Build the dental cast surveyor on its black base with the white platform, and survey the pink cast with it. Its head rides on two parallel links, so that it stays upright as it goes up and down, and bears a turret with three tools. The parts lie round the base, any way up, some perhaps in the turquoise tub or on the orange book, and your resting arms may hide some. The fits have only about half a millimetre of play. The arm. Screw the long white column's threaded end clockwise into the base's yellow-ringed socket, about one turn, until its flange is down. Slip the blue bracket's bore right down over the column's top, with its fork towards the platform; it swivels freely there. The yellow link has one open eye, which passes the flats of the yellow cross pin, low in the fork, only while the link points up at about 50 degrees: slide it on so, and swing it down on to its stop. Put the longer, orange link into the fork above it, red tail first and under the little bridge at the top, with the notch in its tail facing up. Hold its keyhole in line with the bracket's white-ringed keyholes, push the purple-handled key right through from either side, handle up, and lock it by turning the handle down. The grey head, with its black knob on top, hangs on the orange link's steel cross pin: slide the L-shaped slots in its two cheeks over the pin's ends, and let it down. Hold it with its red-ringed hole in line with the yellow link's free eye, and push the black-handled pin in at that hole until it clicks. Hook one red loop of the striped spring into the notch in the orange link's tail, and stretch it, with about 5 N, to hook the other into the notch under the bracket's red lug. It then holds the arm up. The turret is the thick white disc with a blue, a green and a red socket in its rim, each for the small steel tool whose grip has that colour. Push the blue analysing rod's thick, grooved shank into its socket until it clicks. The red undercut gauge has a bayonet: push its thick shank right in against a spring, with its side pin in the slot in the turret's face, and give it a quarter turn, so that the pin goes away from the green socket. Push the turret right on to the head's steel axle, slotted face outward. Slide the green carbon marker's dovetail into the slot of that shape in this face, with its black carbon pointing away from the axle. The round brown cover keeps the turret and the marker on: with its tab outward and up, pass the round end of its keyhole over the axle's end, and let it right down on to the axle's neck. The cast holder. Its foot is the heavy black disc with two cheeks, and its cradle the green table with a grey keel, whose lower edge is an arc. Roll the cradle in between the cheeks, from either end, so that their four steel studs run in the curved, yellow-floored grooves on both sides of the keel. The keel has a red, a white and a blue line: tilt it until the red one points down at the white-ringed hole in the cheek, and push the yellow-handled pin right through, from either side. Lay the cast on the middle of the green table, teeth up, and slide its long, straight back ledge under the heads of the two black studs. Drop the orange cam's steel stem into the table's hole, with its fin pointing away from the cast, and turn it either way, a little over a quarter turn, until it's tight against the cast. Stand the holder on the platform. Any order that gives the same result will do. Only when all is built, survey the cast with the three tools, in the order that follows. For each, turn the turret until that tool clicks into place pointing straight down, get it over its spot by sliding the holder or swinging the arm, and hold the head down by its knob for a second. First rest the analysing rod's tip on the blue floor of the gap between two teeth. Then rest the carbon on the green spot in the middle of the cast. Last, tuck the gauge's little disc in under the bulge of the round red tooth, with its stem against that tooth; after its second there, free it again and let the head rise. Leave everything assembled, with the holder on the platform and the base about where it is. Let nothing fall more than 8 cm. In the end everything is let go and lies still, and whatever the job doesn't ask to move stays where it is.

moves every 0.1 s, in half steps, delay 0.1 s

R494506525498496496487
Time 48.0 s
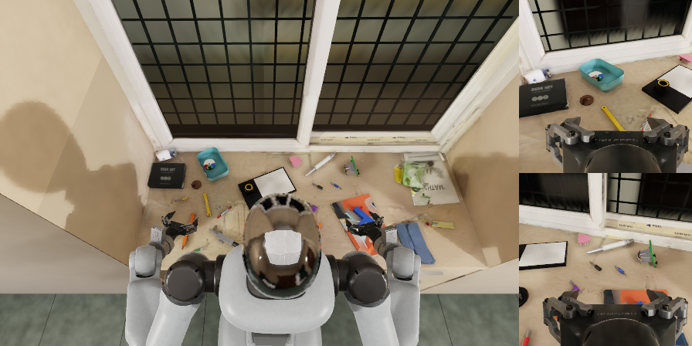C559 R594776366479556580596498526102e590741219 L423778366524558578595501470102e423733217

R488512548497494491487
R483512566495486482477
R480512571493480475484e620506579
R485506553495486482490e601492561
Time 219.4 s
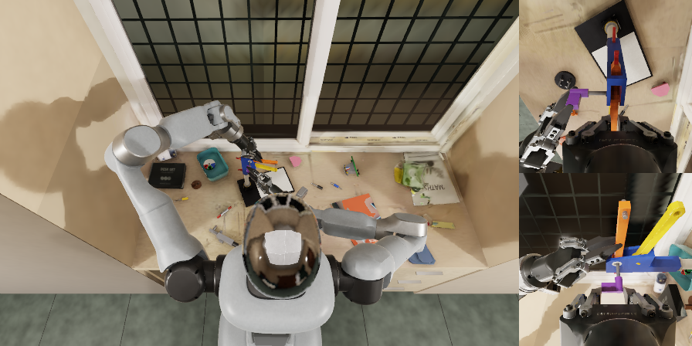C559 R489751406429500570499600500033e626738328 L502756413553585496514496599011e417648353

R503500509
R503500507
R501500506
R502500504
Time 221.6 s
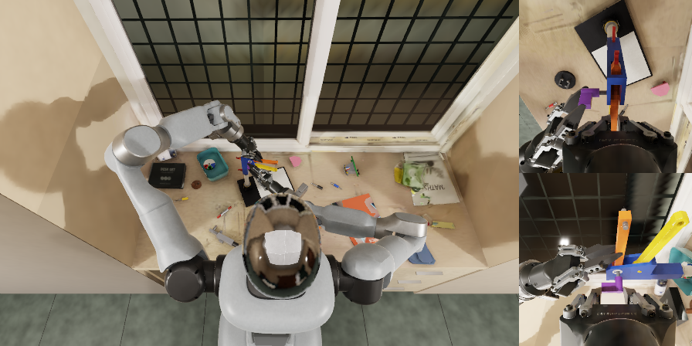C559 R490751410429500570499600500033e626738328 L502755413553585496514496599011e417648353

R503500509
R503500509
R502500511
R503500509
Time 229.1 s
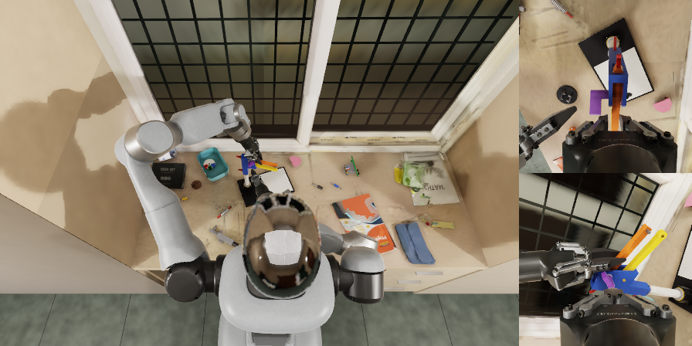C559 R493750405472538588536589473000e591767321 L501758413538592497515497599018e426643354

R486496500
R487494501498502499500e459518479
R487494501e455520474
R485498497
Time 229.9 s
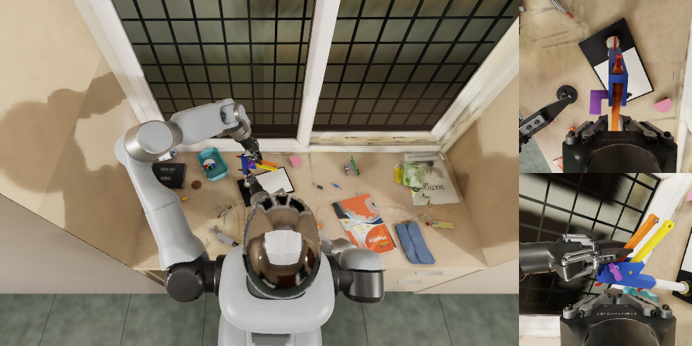C559 R489749405473539588536589471000e580772316 L501758413538592497515497599018e426643354

hold
hold
R500498510
R502498518
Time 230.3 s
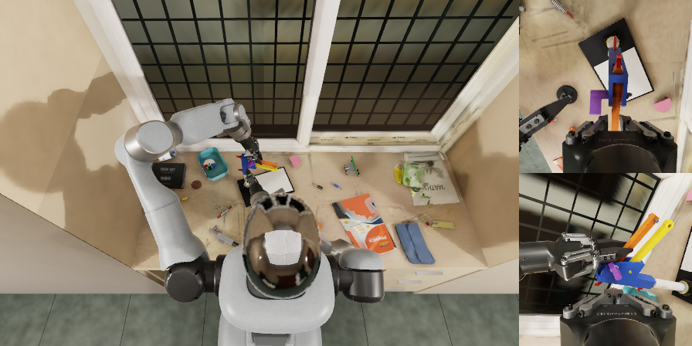C559 R488749405473540588536589471000e579773315 L501758413538592497515497599018e426643354

R504498522
R504500522
R504500525
R504500525
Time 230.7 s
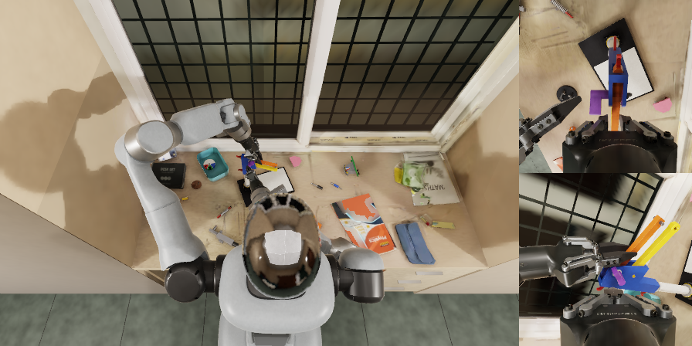C559 R489749409472540588536589471000e579772317 L501758413538592497515497599018e426643354

R512500518
R515500510
R519502504
R520504499
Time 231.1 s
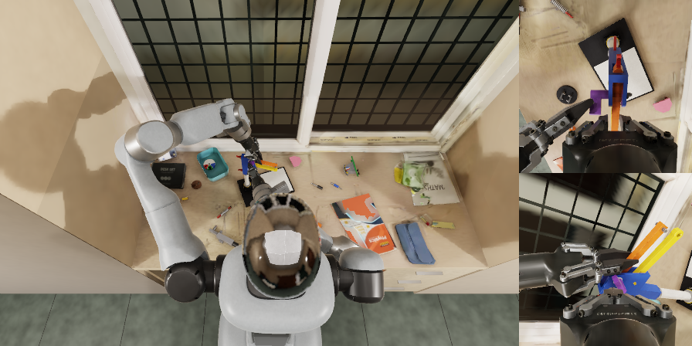C559 R491749412473540588536589471000e581772317 L501758413538592497515497599018e426643354

R521510498
R518514498
R514518498
R511522498
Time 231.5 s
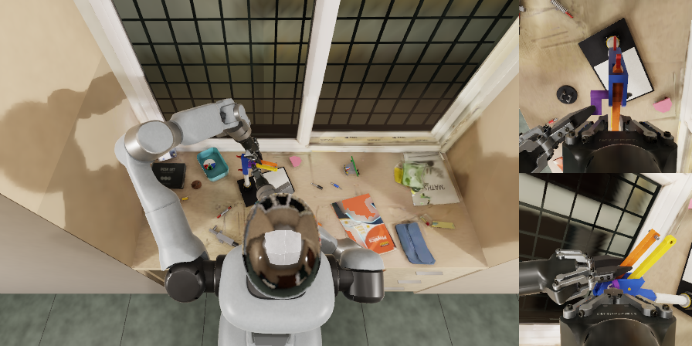C559 R494750411473539588536589471000e584772315 L501758413538592497515497599018e426643354

R506524499
R500524500
R498518499
R496516499
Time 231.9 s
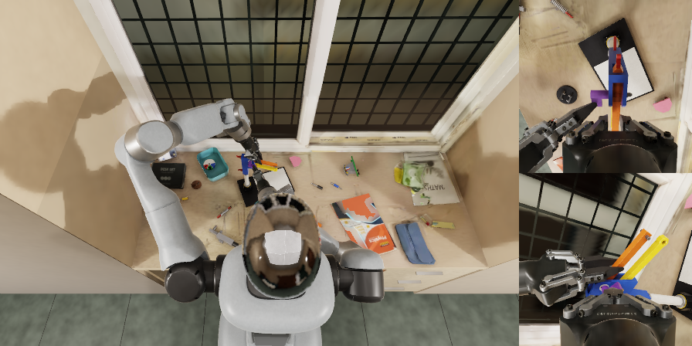C559 R495754411473539588536589472000e587772313 L501758413538592497515497599018e426643354

R494514501
R494516501
R492512501
R488510499
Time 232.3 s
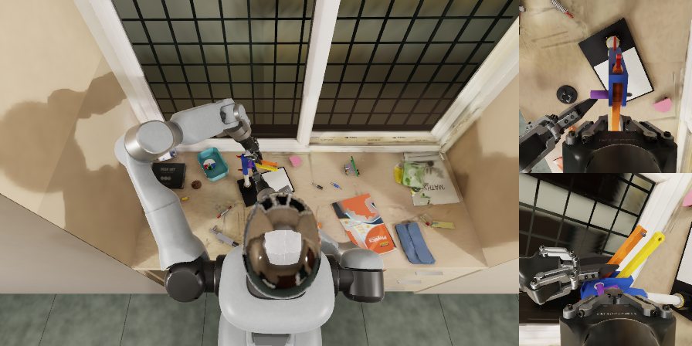C559 R494757412473539588536589471000e586772312 L501758413538592497515497599018e426643354

R487508501
R490506500
R494504501
R496500499
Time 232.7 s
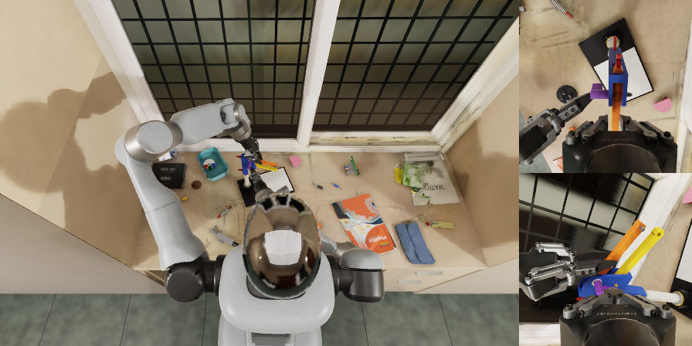C559 R492758412473540588536589471000e585773312 L501758413538592497515497599018e426643354

hold
hold
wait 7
R497500483 L490474500
R494500467 L479448502
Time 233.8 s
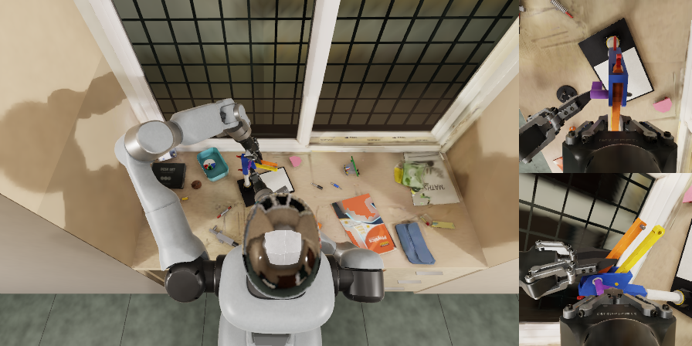C559 R492758412473540588536589471000e585773312 L501758413538592497515497599019e426643354

R491500457 L462444491500502500500
R492500463 L451458473498504499500
R495500469e487512469 L455472466
R497500483e487510474 L459496457500506497505
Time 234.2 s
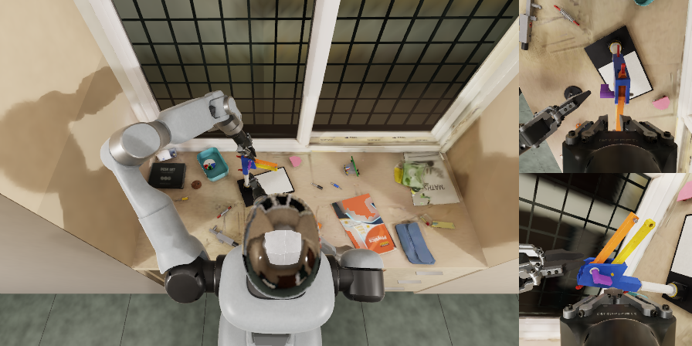C559 R491758405473539588536589471000e585774309 L494747411539592496516497599019e420639347

R497500493 L458514444500510497505
R500496500 L454526436497510498500
R500496500 L472516456498506499500
L474522457498506499500
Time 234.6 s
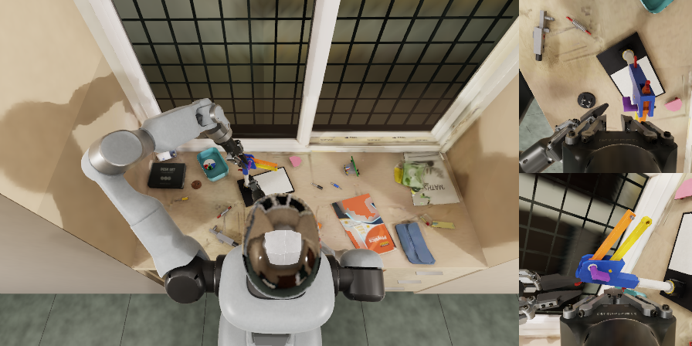C559 R491759403473540588536589471000e583775306 L486748402541591494521497598023e412638341

L469530449500508497500
L462538439498508496500
L477526457497506498500
L478528458497506498508
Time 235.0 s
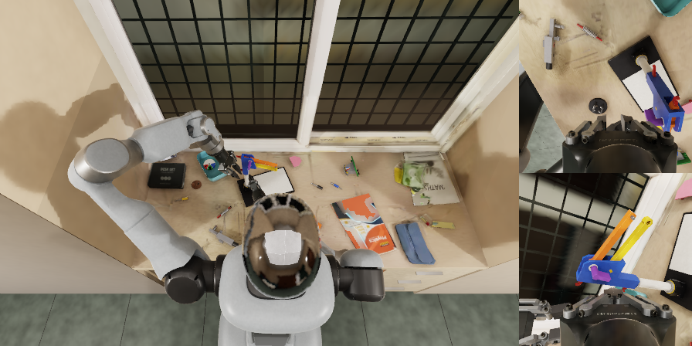C559 R491758403473540588536589471000e583775306 L479754393542590492526497597023e404640336

L473536452500508497508
L465544442498508496505
L481528457497506498500
L480530459498504499500
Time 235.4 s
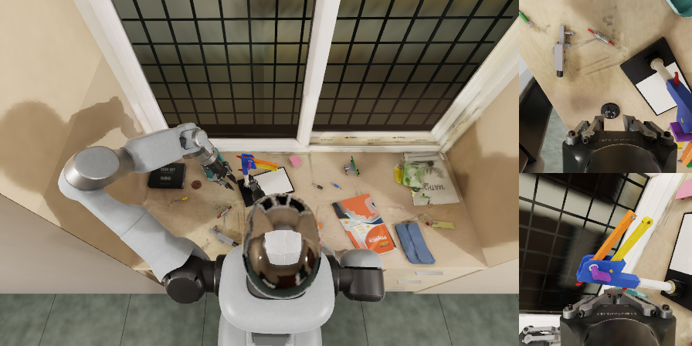C559 R491758403473540588536589471000e583775306 L473760384544589489530497595030e398643332

L474538453500506497500
L471548441498508496500
L481532460497506498500
L483532461497506498508
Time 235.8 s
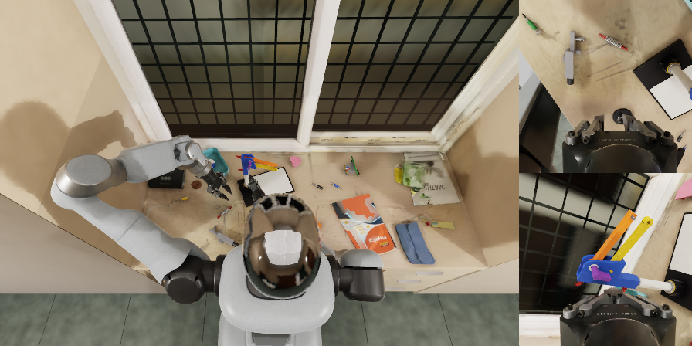C559 R491758403473540588536589471000e583775306 L468768376545589488534496594030e393647329

L478542455500506497508
L472552442497506498506
L485534458497506498500e490510493
L486536464498504499500
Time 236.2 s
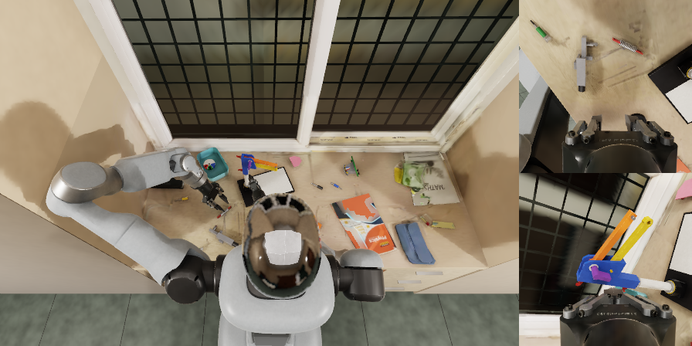C559 R491758403473540588536589471000e583775306 L464775368546588485538496593037e389650327

L480548459500506497500
L477556445496506495500
L485536462
L488540468498504499500
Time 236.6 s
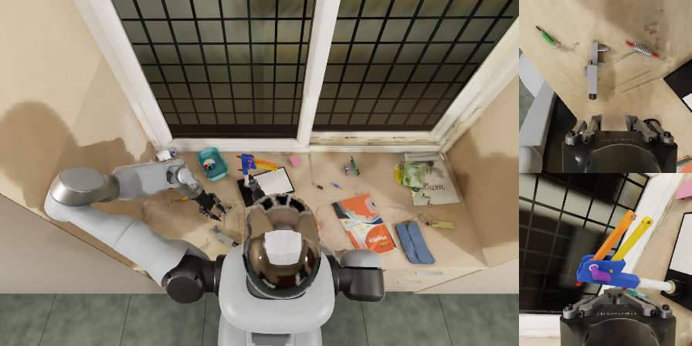C559 R491758403473540588536589471000e583775306 L460783362547587484541495591037e386654326

L486552464498506499500
L483564451497506498500
L488542468
L496542478
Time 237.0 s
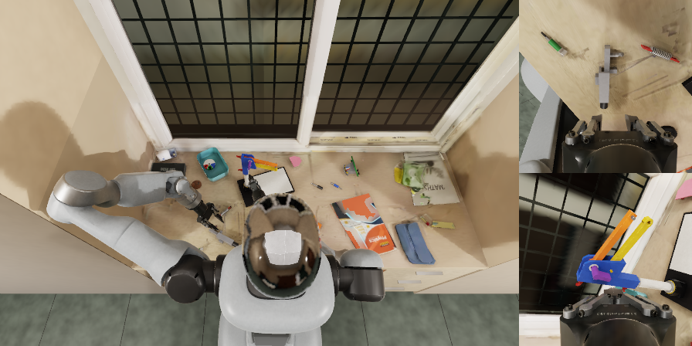C559 R491758403473540588536589471000e583775306 L457794355547586482544495590037e384659327

L500550483500502500500
L498554479
L499542487e515514535
L503534492e519508535
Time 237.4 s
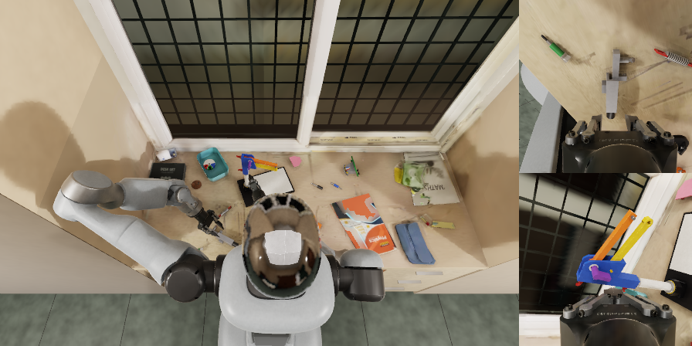C559 R491758403473540588536589471000e583775306 L457803351547586482544495589037e384664331

L502528494
L502524494
L501518498498502499500
L501514498
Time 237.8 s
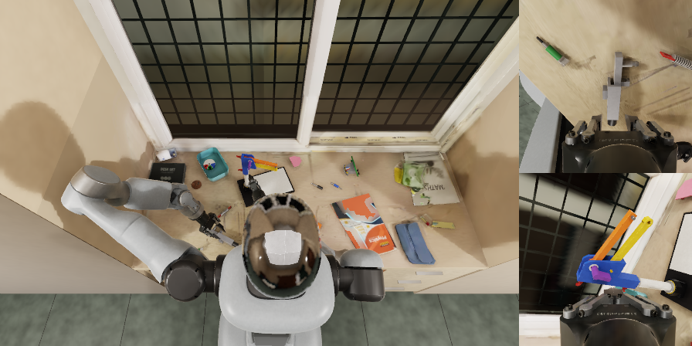C559 R491758403473540588536589471000e583775306 L457809350547586481545495589037e387666336

L500514500e517498521
L501512498e518496523
L499514494
L499514494
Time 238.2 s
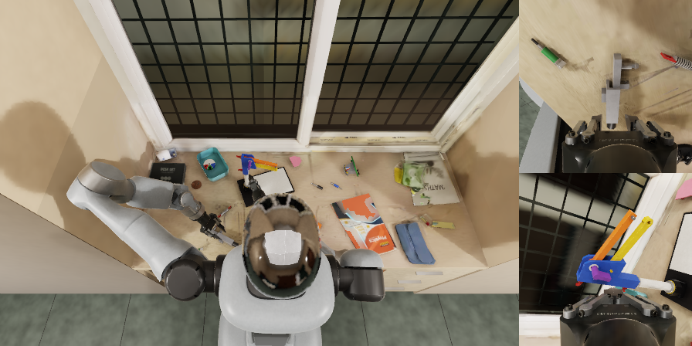C559 R491758403473540588536589471000e583775306 L458811351548586481545495589037e389667339

L501508496
hold
hold
hold
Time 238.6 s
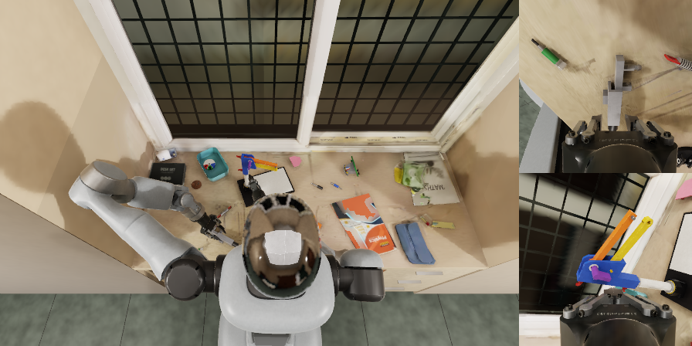C559 R491758403473540588536589471000e583775306 L458812350548586480545495589037e390668340

L504508498
L506514499
L506518499
L504520501500502500500
L506520499e521506527
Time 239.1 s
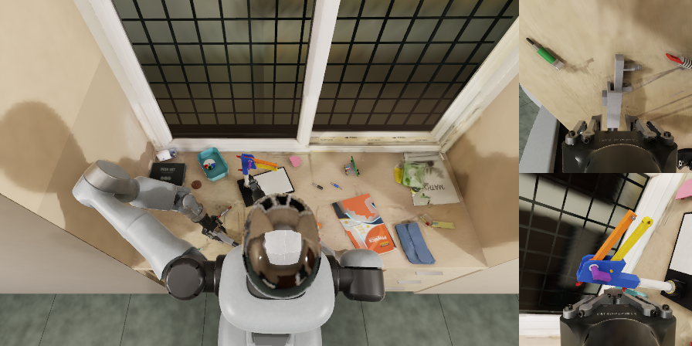C559 R491758403473540588536589471000e583775306 L459815350548586480545495589037e391669342

L506516499e522504525
L502514494
L499510494
L501508496
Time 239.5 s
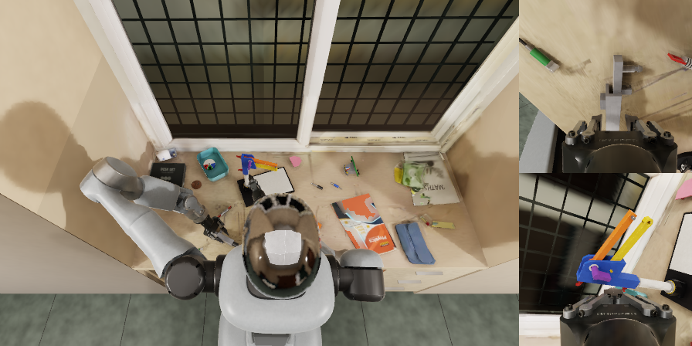C559 R491758403473540588536589471000e583775306 L460818350548585480546495589037e394671346

L503510500
L504512498e516504519
L501512498e519502518
L500506497
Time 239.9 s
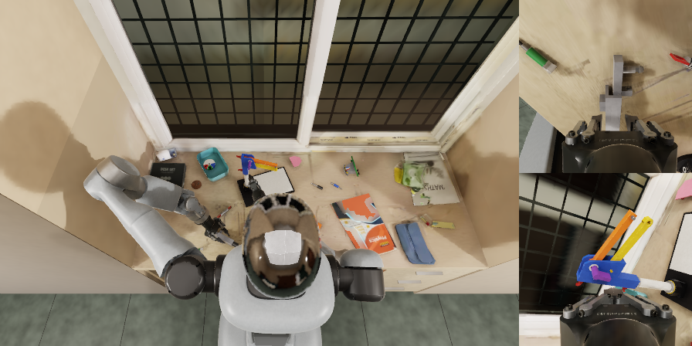C559 R491758403473540588536589471000e583775306 L461820350548586480546495589037e395672348

L498504496
hold
hold
hold
L498500499499500502463
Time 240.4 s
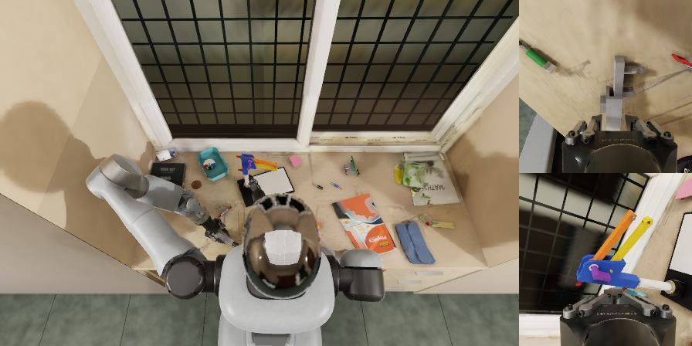C559 R491758403473540588536589471000e583775306 L461820349548586480546495589037e396672349

L498500499499500502463
L498500499500500500475
L498500499500500500479
L498500499500500500479
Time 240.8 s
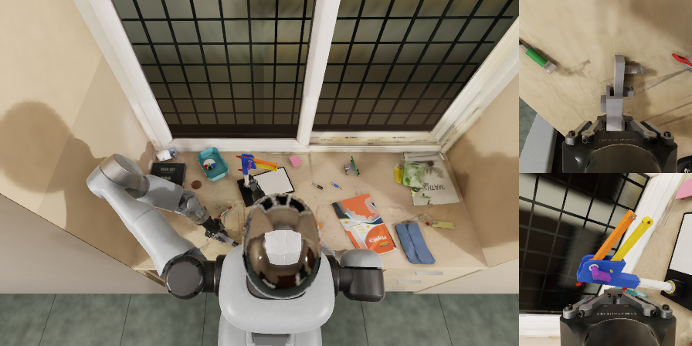C559 R491758403473540588536589471000e584775306 L461820349548586480546495589023e396672349

L498500499500500500479
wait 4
R511486488502492494514 L500482500491494489490
R520472475506484487509 L500466500483488476490
R526462477510478482513 L494462508481484472490
R521464480511472481507 L495464507481484472490e452538457
R521468488511474481513 L505452511490490486490e450514446
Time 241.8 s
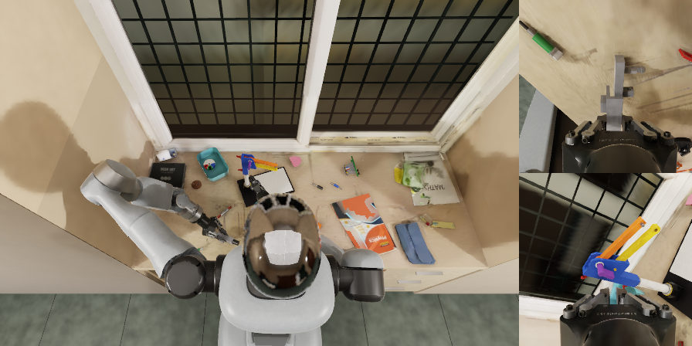C559 R492753399465539585548586480012e592772307 L462813348563573474538500592023e392674344

R519474491510480485509 L516440516500494497490
R513478492509482487506e541480504 L533428518
R515482493508482486509e539480503 L544446514503498502490e485478470
R515484493508482486508 L555460519506496509490e493482483
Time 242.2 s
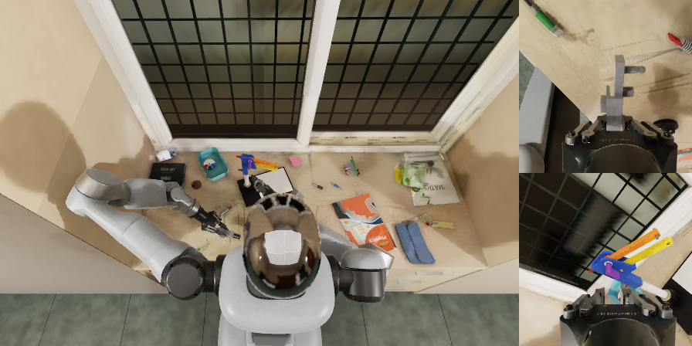C559 R494749396456539581559580494023e604766310 L464803351566571476534500594023e386672336

R515484496509484487505 L568458521507496507490
R511488498506490492500 L550470513
R512490496506488492508 L548480512505500503490
R512490494508484489508 L557486523506496509490
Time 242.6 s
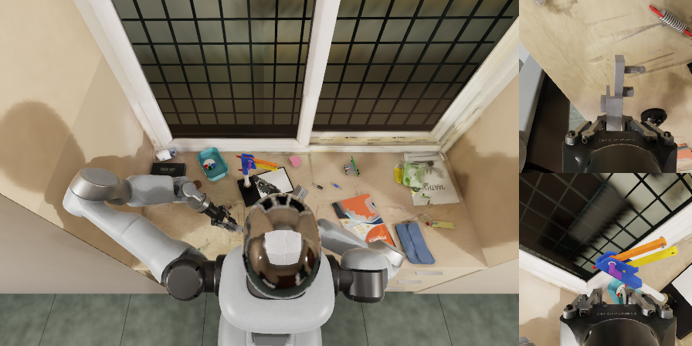C559 R496747395451539578565576503030e610762311 L474796355564575480532499595023e386669335

R518490495508484486506 L575478525507498507490
R511492495506490492500 L550484513504500505490
R512490496506488492500 L547488513504500505490
R513494492506484487500 L557490523505498506490
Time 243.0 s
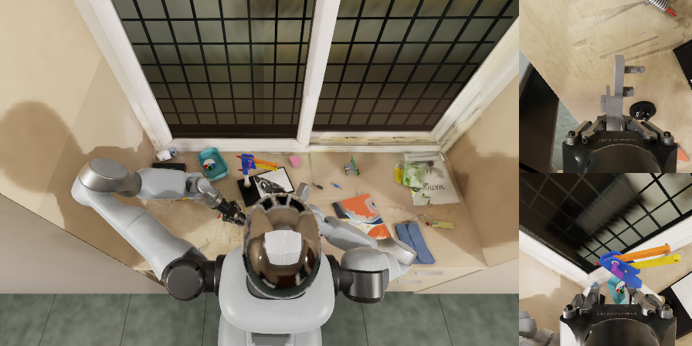C559 R497745392445540573569571514037e618756312 L485794360559579485529497596023e392665342

R519490497510484485500 L575484525505498506490
R512494496506488492500 L550490513
R514496498504488491500 L549488514503500502490
R515498493508484486500e530470492 L557488523504498505490
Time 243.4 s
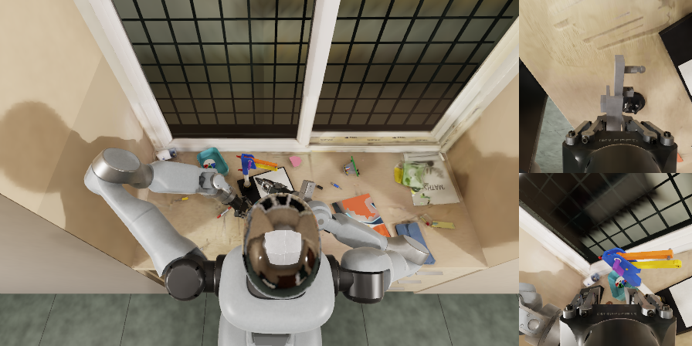C559 R499744390440541568572564525037e625750312 L496792364556582488527495596023e400663348

R519494494510482485500e534466490 L569482526505500503490
R522498489509478484500 L563482525
R528500488511474481500 L559480524502500501490
R532502488513474478500 L535486517
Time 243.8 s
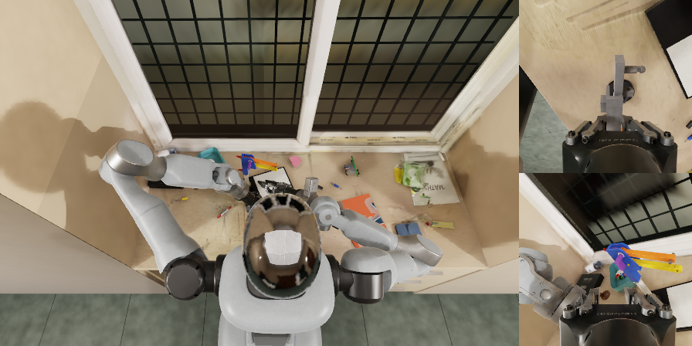C559 R501744387434544560573555541037e632742310 L508789369554583490526494596023e407661354

R535506488512474476500 L513494506
R534508487510472478500
R536510491512474479500e543420491
R538514490513474478500e540418491
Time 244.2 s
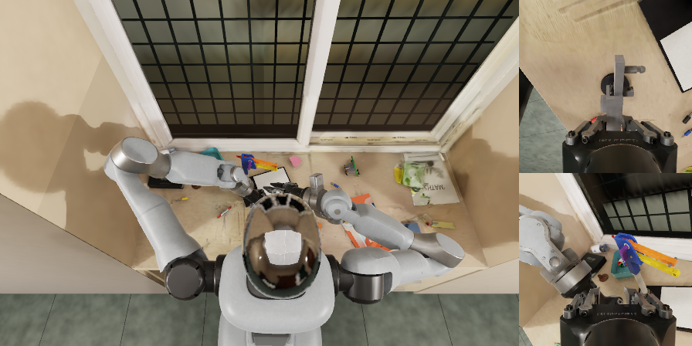C559 R505745382429550549569540560037e641730307 L511788370554583491527493596023e410661356

R539520486512474476500
R538522485510474478500
R539526483510472478500
R539530483510472478500e518444488
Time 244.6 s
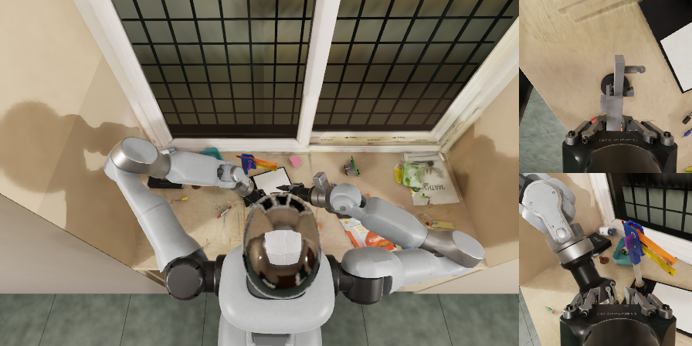C559 R511749377427557539559524577037e647717305 L511788370554583491527493596023e410661356

R540532484510474478500e517440493
R543540481510474478500
R541546480510474478500
R538556478509476480500
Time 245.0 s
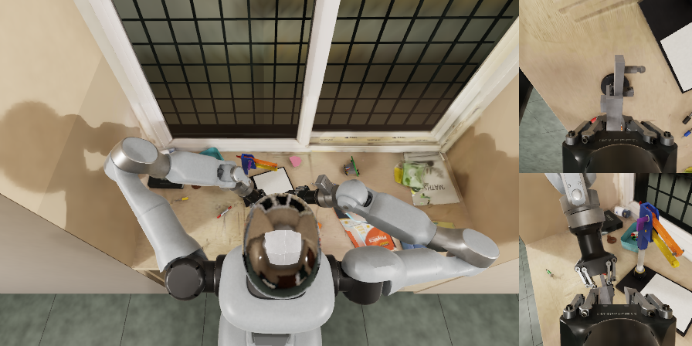C559 R518756371430565528544508589037e649708303 L511788370554583491527493596023e410661356

R535560478508476481500
R524546483505484489500
R510546492503492492500
R502552494502494494500
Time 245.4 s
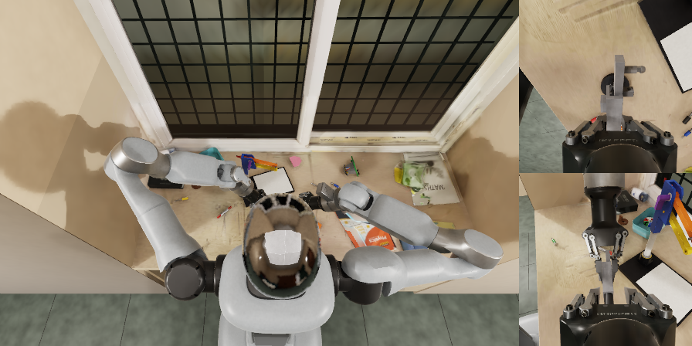C559 R523767367434571523531499595037e650707302 L511788370554583491527493596023e410661356

R495550494501492496500
R496540495500494497500e496502517
R490528500e496500519
R490520508
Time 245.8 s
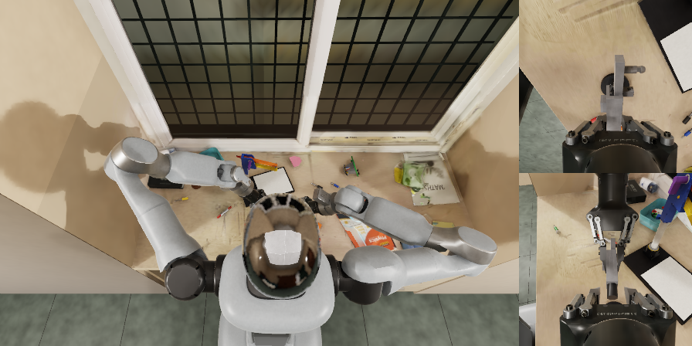C559 R523775365435573520527497596037e649709304 L511788370554583491527493596023e410661356

R487516508
R490514508
R491512506
R491512506
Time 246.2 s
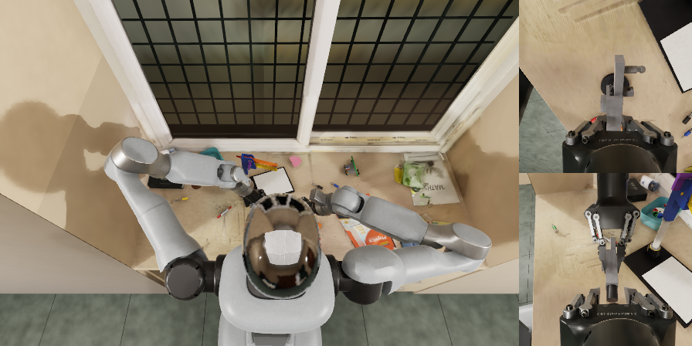C559 R520778366435573520526497596037e648710307 L511788370554583491527493596023e410661356

R492512504
R492512504e497492518
R495510504e497488518
R498504506
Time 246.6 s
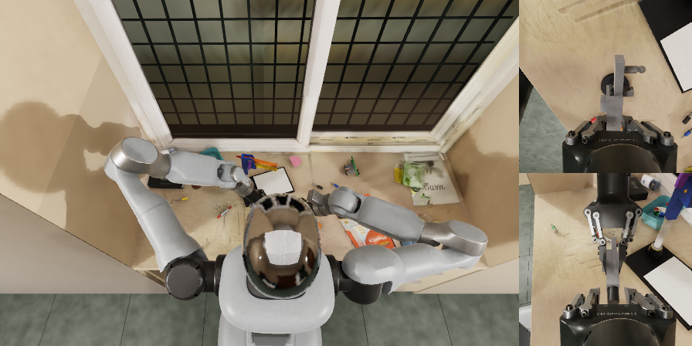C559 R519780366435573520527498596037e647711310 L511788370554583491527493596023e410661356

R499502504
R499500504
hold
hold
hold
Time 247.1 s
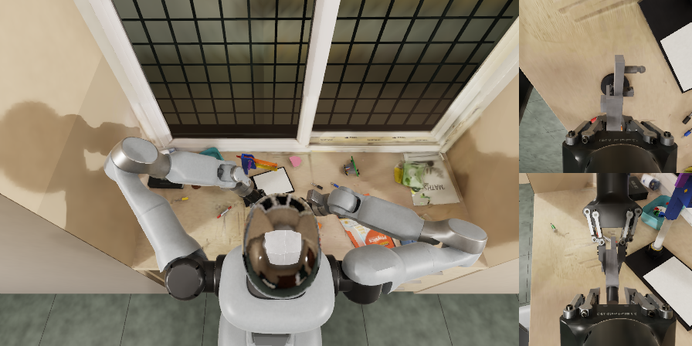C559 R519781367435573520527497596037e647710311 L511788370554583491527493596023e410661356

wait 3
R496506502
R491512503500500503500
R489516502
R490518500
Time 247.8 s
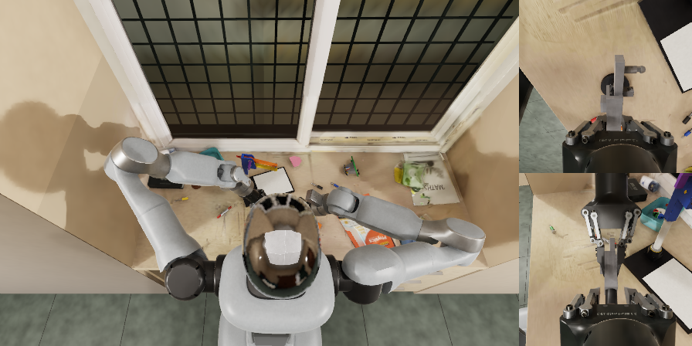C559 R517782367434572520527497596037e647711312 L511788370554583491527493596023e410661356

R489516502
R489514502e495496518
R492512501e496492519
R496506502
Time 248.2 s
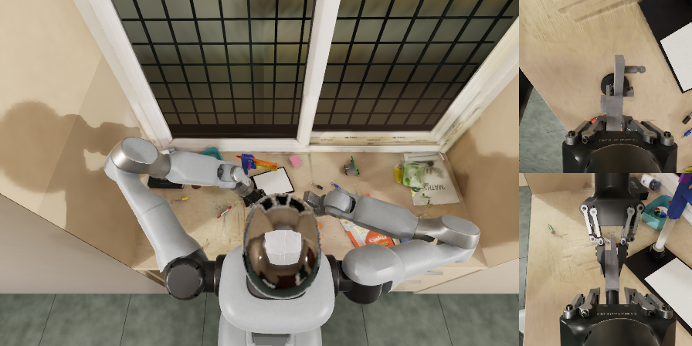C559 R515784368434572520527498596037e646712314 L511788370554583491527493596023e410661356

R496506502
R493508503
R492510501
R493510500e497492515
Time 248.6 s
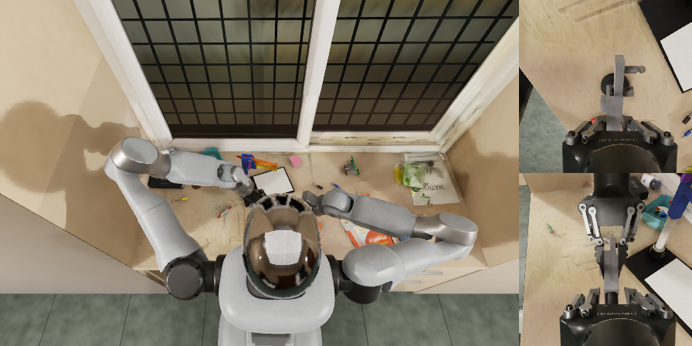C559 R514786369434572520527497596037e645712317 L511788370554583491527493596023e410661356

R497506500e500488510
hold
hold
hold
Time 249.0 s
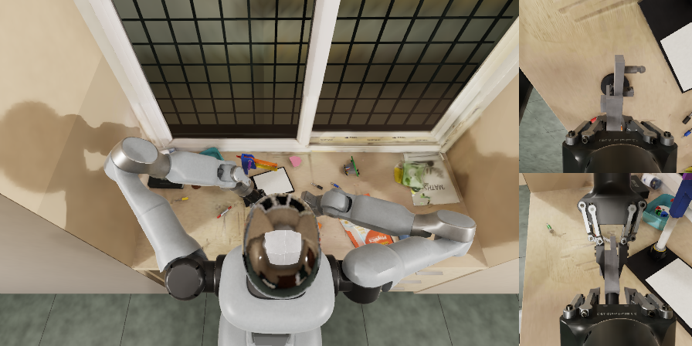C559 R513787369434572520527497596037e644711319 L511788370554583491527493596023e410661356

R501500498499500502463
R501500498499500502463
R501502498500500500474
R503502500500500500479
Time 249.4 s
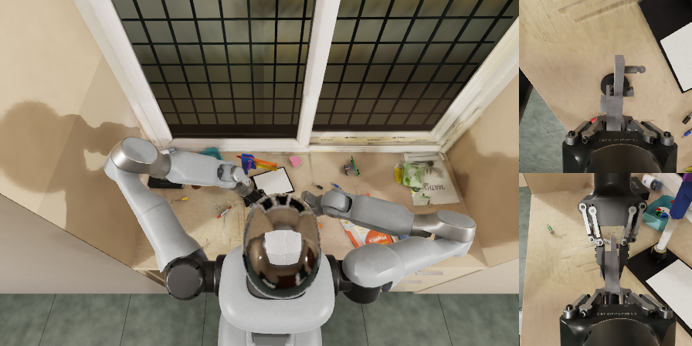C559 R513787369433572520526498596022e644711319 L511788370554583491527493596023e410661356

R503502500500500500479
R503502500500502500479
hold
hold
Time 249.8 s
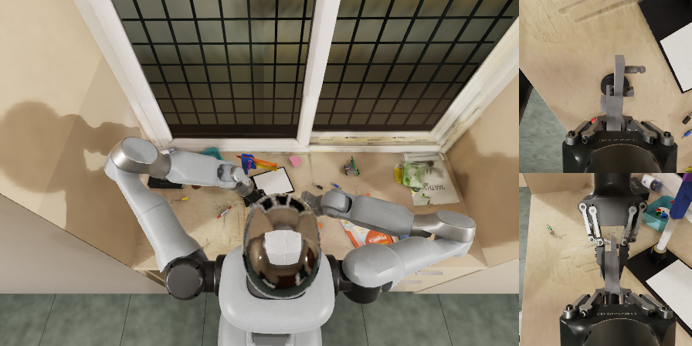C559 R513787369433572520527497596022e644711318 L511788370554584491527493596023e410661356

hold
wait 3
L500500500500500500514
L500500500500500500511
L500500500502500501509
